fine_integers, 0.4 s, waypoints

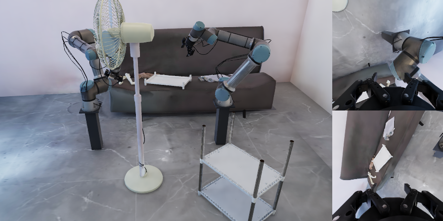R 103 -238 538, 54 28 -79, -69 -40 -61, 88. L -13 355 354, 56 26 -79, 13 91 39, 87. Camera -2048 6 1205, 87 -3 -49, -5 -100 -2
10331,-23836,53768,-22036,12870,-4665,8760,-1308,35475,35378,3191,25226,4654,8728

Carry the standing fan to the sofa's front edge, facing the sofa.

-1873,-15775,54441,-23216,4635,-4460,8760,-14332,34368,30997,5102,22952,1553,8729
